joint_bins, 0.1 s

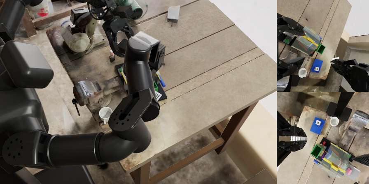R joints -121 -32 107 -104 -29 41 78, 463 -86 233, 1 1 -100, 91 42 1, 12. L joints -101 53 -77 -108 76 70 -29, 483 107 251, 19 -52 -83, -92 -39 3, 76. Camera 103 -640 1211, 27 47 -84, 87 -49 0

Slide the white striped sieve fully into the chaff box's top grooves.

129 126 128 125 132 116 127 0 128 128 128 128 128 128 128 189
